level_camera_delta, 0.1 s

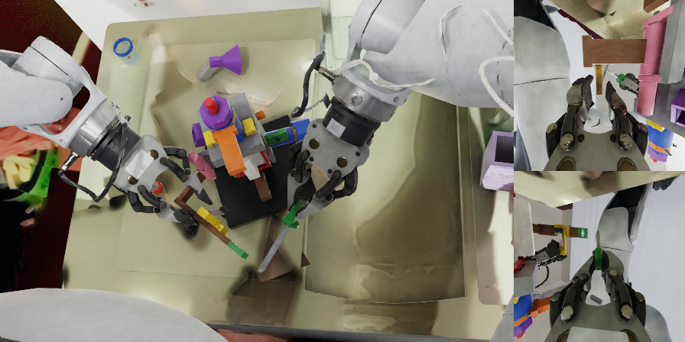R -103 667 191, -57 52 -64, 79 14 -60, 10. L -233 663 199, 65 55 -52, 63 -1 78, 20. Camera 847, -21 92 34, 97 23 0

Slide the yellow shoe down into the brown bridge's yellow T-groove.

R500500500500500500490 L490491506499500500501
